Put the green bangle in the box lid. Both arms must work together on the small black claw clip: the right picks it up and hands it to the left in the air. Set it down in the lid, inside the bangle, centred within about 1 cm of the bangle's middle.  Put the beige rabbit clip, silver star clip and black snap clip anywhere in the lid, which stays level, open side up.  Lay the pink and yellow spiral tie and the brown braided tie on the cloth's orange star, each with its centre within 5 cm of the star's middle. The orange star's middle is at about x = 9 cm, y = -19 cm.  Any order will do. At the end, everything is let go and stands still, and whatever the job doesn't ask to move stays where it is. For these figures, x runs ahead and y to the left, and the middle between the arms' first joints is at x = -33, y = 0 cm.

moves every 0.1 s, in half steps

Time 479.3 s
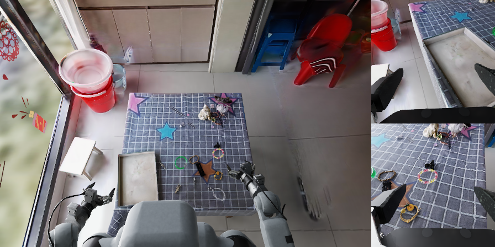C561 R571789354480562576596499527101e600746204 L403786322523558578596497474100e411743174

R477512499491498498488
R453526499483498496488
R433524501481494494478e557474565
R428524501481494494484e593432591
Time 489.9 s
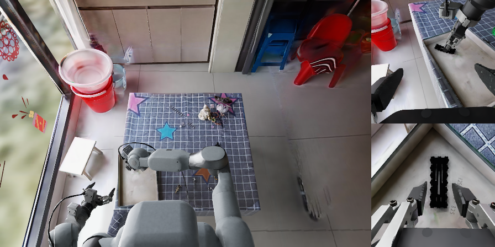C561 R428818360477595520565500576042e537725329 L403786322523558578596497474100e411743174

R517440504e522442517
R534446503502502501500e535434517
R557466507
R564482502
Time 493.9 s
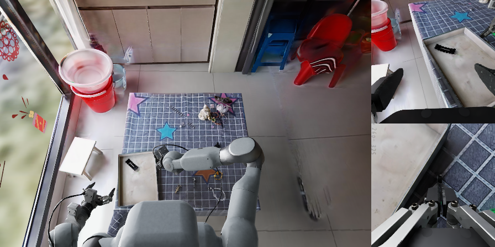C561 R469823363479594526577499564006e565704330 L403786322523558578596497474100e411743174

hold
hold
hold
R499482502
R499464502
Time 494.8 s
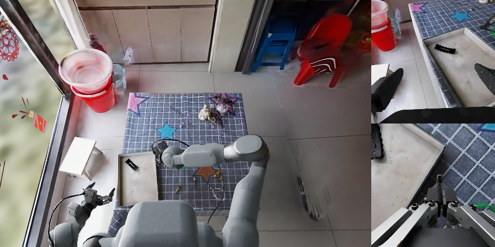C561 R469810364478594526577500564006e567697329 L403786322523558578596497474100e411743174

R501500496
hold
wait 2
R477496502500504500496
R451492505500506500496
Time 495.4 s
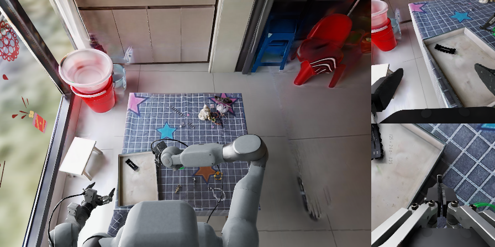C561 R467810364479594526578499563006e565697330 L403786322523558578596497474100e411743174

R427490505499506502496
R430494508500508500496
R430498511502508501496e447538510
R430502508500506503496e449546506
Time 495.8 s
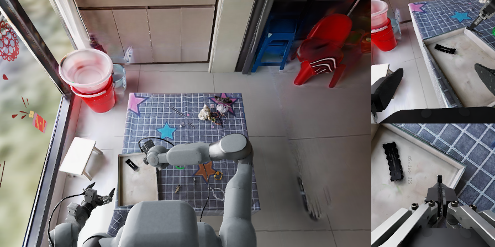C561 R454808365481594528581499559006e554701332 L403786322523558578596497474100e411743174

R458506503
R470518504500504500496
R472530505500506500496
R467532498500504500496e470546498
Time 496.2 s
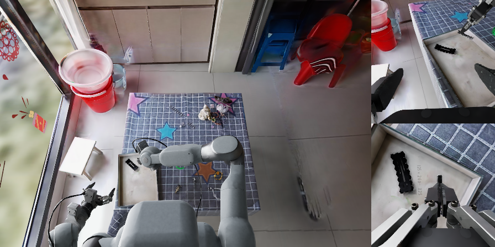C561 R446811366480594528582500557006e547706333 L403786322523558578596497474100e411743174

R486520501e490540496
R493518499
R494518500499502502496
R496522499
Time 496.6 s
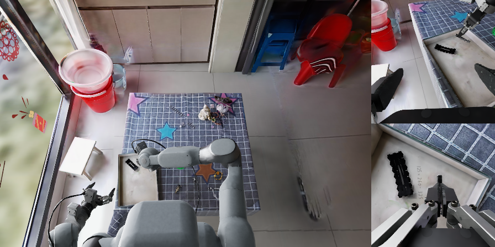C561 R445816366481594528583500555006e546713332 L403786322523558578596497474100e411743174

R497520497
R498518499e500530494
R497518497e501534493
R497518497
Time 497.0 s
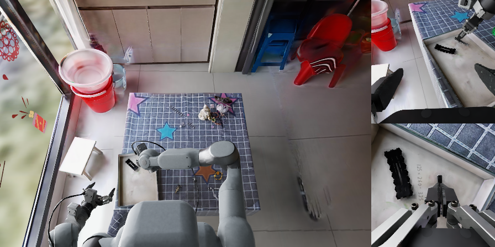C561 R444819366481594528583500555006e546717331 L403786322523558578596497474100e411743174

R500514500
R497506500500502500524
R497504497500502500524
R497502497500500500518
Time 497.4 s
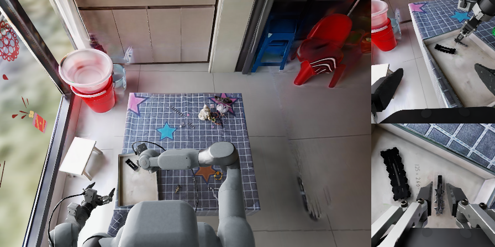C561 R444820366482594528584500555026e545718331 L403786322523558578596497474100e411743174

R497502497500500500505
hold
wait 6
R503474500
R504448501
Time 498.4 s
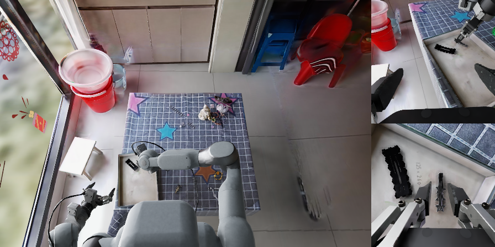C561 R445818366482594528584500554028e546717331 L403786322523558578596497474100e411743174

R519436506502506501500
R537442506504514501500e545492497
R555464500504516501500e558508492
R556480493502514504500
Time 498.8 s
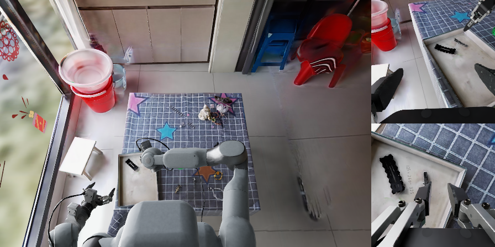C561 R452809367484594532588499547028e553715331 L403786322523558578596497474100e411743174

R563494494502514501500
R565496498503514503500
R565498495503514503500e560522480
R569500496503516500500e558524476
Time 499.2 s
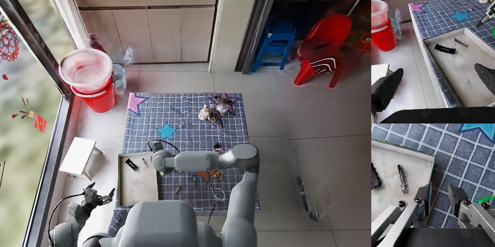C561 R468808367488593536594498535028e566717327 L403786322523558578596497474100e411743174

R562500493502516501500
R564498497503514503500
R567498499503514503500
R569500496503516500500
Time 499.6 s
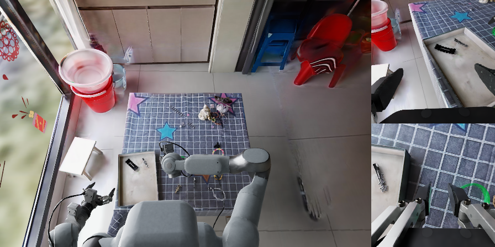C561 R480808367491592539597499526028e576718323 L403786322523558578596497474100e411743174

R569500496503516500500
R566500497503514500500
R569500499503514500500
R568502498502516501500e549506468
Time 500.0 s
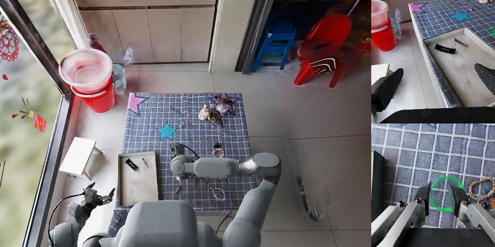C561 R496808367496591542599499512028e586718317 L403786322523558578596497474100e411743174

R569502496503516500500e549506465
R566498497504516501500
R565496498503514503500
R567498499502514501500
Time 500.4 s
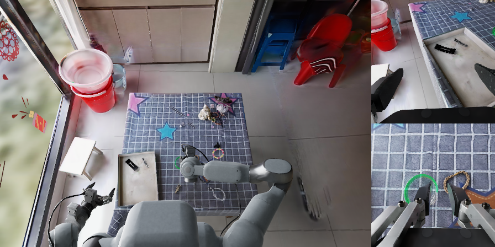C561 R510808367501590544600499501028e595718311 L403786322523558578596497474100e411743174

R540500500502510501500
R533502499503508500500
R538502499503508500500
R543504500500510500500
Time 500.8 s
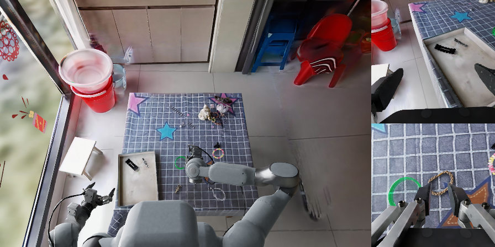C561 R518808367504589545600499494028e599717307 L403786322523558578596497474100e411743174

R525504498
R516508500502504501500
R514512502502506501500
R514516502
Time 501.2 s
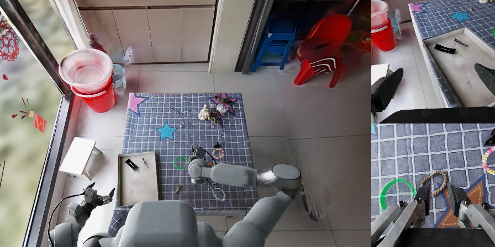C561 R521810367504589545600500490028e601718305 L403786322523558578596497474100e411743174

R515514505501504498500
R515512505
R513512500500504500500
R511510502
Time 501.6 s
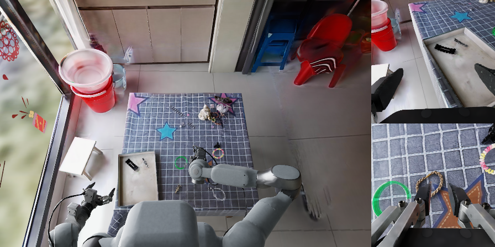C561 R524813368506589546599500488028e601718305 L403786322523558578596497474100e411743174

R510508504500504500500e500490503
R506504502e498490506
hold
hold
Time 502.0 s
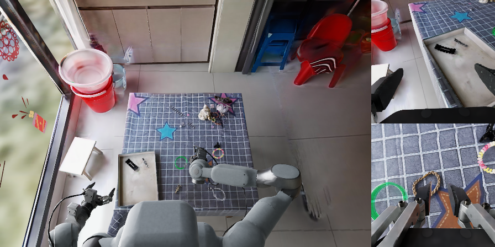C561 R525813368507589546599500486028e601718305 L403786322523558578596497474100e411743174

hold
R500514506
R502530510
R506536508
R505536507501500498500
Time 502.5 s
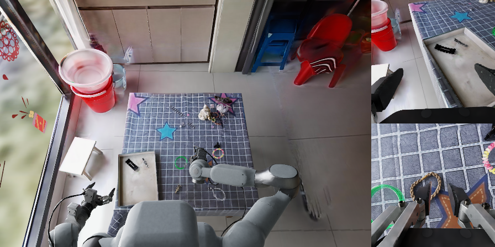C561 R525818370507588546599500486028e600719306 L403786322523558578596497474100e411743174

R502530507
R503526503
R503516503
R502512501
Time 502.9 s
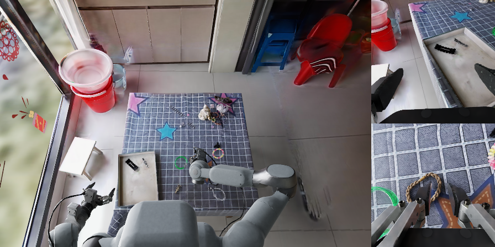C561 R525822371507588546599500486028e599721306 L403786322523558578596497474100e411743174

R500506500500500500472
R500504500500500500473
R500502500500498500484
hold
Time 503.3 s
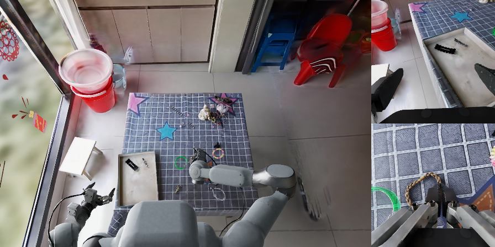C561 R525823371506588547599500486005e599721306 L403786322523558578596497474100e411743174

hold
hold
R504488498
R504474498
R500450500
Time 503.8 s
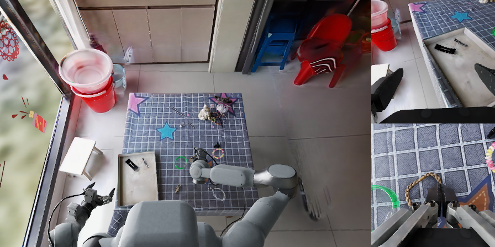C561 R526820370507589546599499487005e600720306 L403786322523558578596497474100e411743174

R495434503e515486489
R495454506e511496491
R495484503
hold
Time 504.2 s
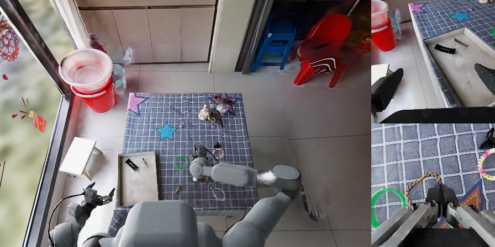C561 R525813371507588547599500487005e602719304 L403786322523558578596497474100e411743174

hold
hold
R512498476
R526498454
R534502439
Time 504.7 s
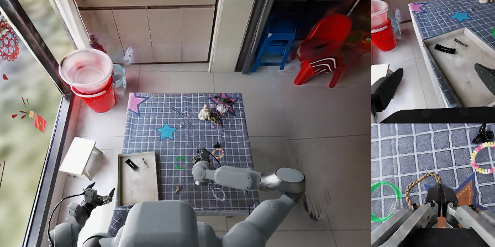C561 R528813367507588547599500487005e604718302 L403786322523558578596497474100e411743174

R534502434
R534502434
R532504435
R517504459
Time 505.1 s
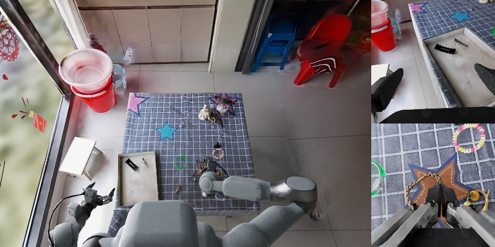C561 R536813355507588547599499487005e612716293 L403786322523558578596497474100e411743174

R514510465
R518512468
R521520460
R510512477e510508479
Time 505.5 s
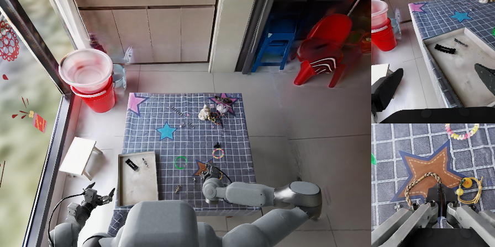C561 R539816348507588547599499487005e615716288 L403786322523558578596497474100e411743174

R505516488e503512487
R501518496
R504520495
R503518497
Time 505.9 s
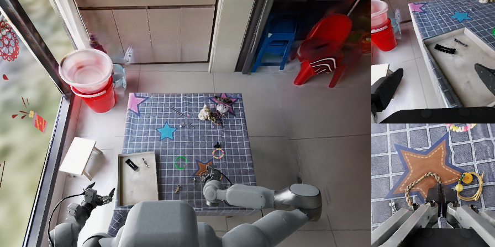C561 R540819346507588546599500487005e615718286 L403786322523558578596497474100e411743174

R501518496
R500516497
R500516497
R501514498
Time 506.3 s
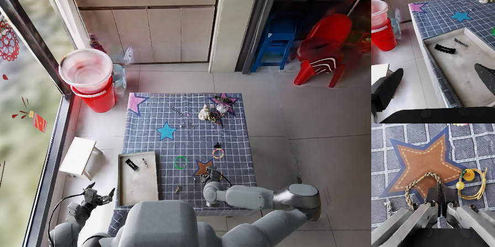C561 R540822346507588546599500487005e615719286 L403786322523558578596497474100e411743174

R501508498500502500519
R498504499500502500519
R498502499500500500514
hold
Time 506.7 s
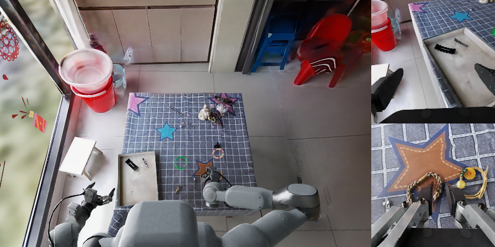C561 R540822346507588546599500486022e615719286 L403786322523558578596497474100e411743174

hold
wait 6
R502476504
R505454507
R512446529502496501500
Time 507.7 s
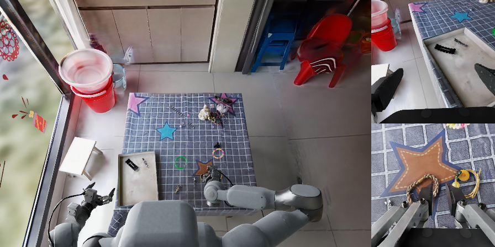C561 R541818346507589546599499487022e616717285 L403786322523558578596497474100e411743174

R522456545503494503500
R534472556504494501500
R537484558503494500500
R540492558503494500507
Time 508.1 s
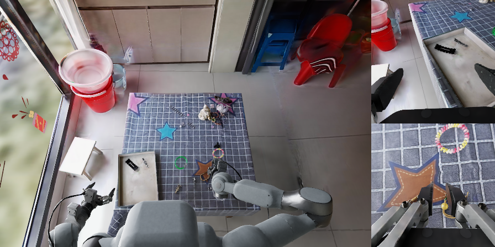C561 R547814356503588547600501493023e619712280 L403786322523558578596497474100e411743174

R541492562504496498507e509496481
R543494561504496498508e506500484
R537496558503494500505
R539498552501496498500
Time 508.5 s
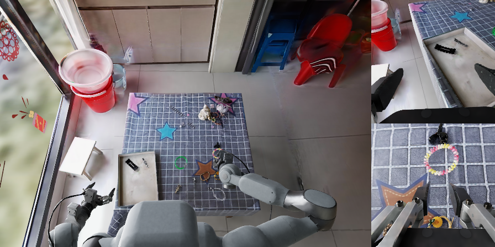C561 R554814366501588548600500498031e620711278 L403786322523558578596497474100e411743174

R533494550503496500500
R527494542
R519494524
R511492520503498500500
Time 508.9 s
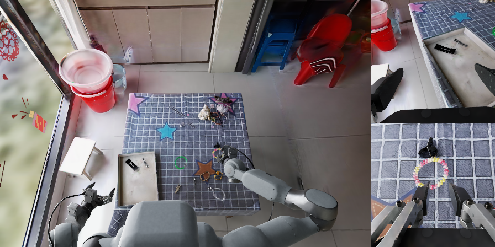C561 R559814373500587549600500499032e621710277 L403786322523558578596497474100e411743174

R509494521
R514496523
R510494519501498498500
R506494518
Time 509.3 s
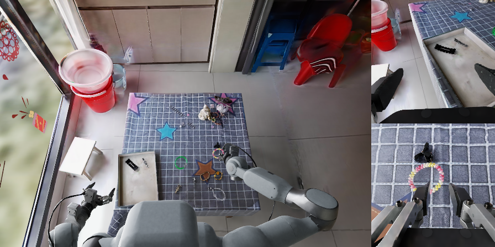C561 R562814375500587549600500501032e621710277 L403786322523558578596497474100e411743174

R504494520
R504494520502498501500
R504492517
R502494510
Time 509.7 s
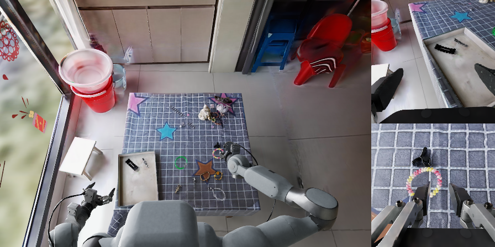C561 R563814378499587549600500502032e621710278 L403786322523558578596497474100e411743174

R499494507
R498494506
R499494504
R499494504
R497496503
R497496503
R497496503
R497496503
R497496503
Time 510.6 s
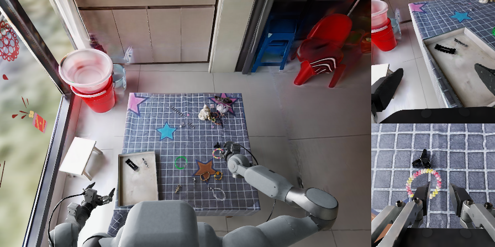C561 R563813378499587550600500501032e621710278 L403786322523558578596497474100e411743174

hold
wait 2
R500516503
R500532506
R505540504
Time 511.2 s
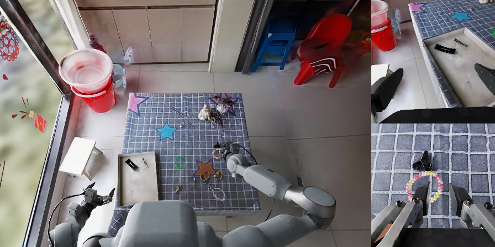C561 R562816380499586550600500502032e620711280 L403786322523558578596497474100e411743174

R506542502
R505534504
R504528501
R504520501
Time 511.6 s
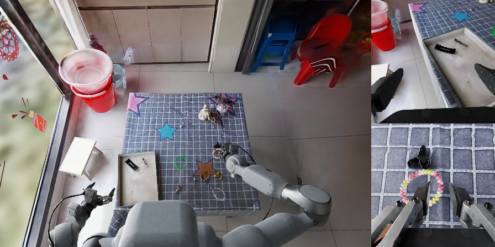C561 R563821381499587550600500502032e618713282 L403786322523558578596497474100e411743174

R503516500
R501512498500498500468
R501508496500498500468
R504506495498500499480
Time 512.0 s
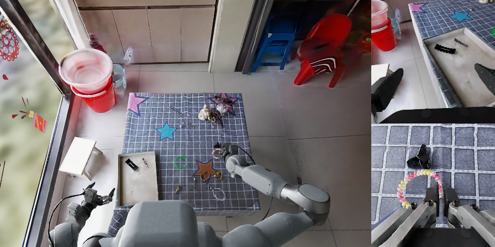C561 R562822382498586550600500503008e618713282 L403786322523558578596497474100e411743174

R504506495498502499494
R504506495498502499494
R502506494500500500494
R502492494
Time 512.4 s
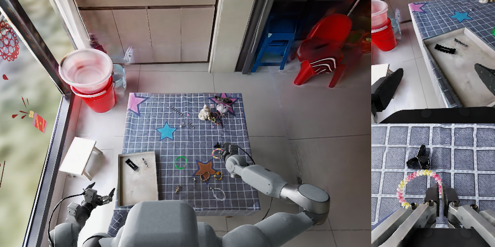C561 R562822381499586550600500502008e618713282 L403786322523558578596497474100e411743174

R502478494
R503454497
R502438501
R500458503
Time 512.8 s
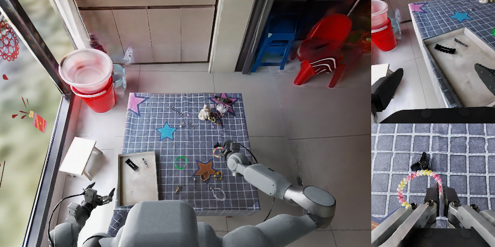C561 R563814381499587550600500502008e620710280 L403786322523558578596497474100e411743174

R499486502e502506491
R501502496e501510493
R503504497
R504504498
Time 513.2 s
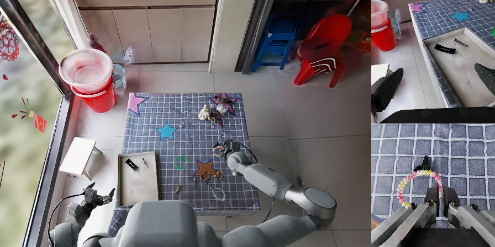C561 R562813381499586550600500502008e620711279 L403786322523558578596497474100e411743174

R504502498
R504502498
R504502498
R504502498
R504502498
R503502497
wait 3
R482502481
R464502466
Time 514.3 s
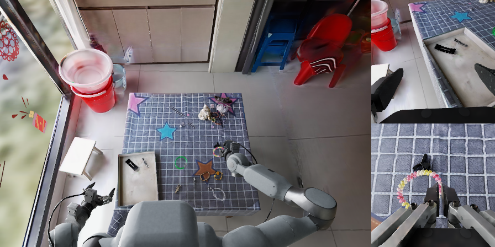C561 R561813379500586551600499502008e620711278 L403786322523558578596497474100e411743174

R444502454
R443504450
R438506449
R441506449
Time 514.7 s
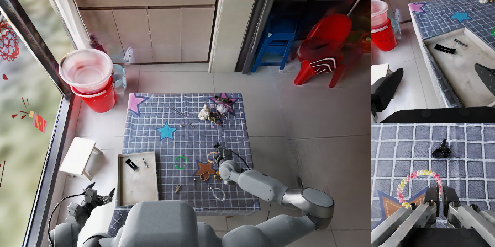C561 R551813371500586551600499502008e619713279 L403786322523558578596497474100e411743174

R461506466
R467514471
R471518472
R464520469e492526506
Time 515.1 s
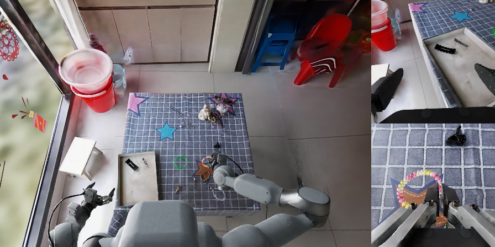C561 R545815365499586550600499502008e618715281 L403786322523558578596497474100e411743174

R479512482e496520502
R487516491
R493518499
R495522496
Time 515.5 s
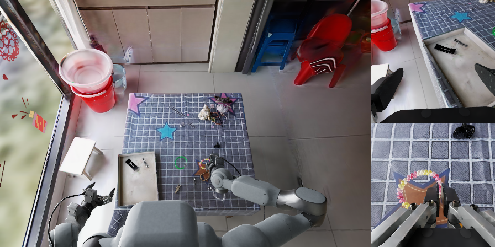C561 R543817363499586550600500502008e617718281 L403786322523558578596497474100e411743174

R497520495
R494518495
R494518495
R495518496
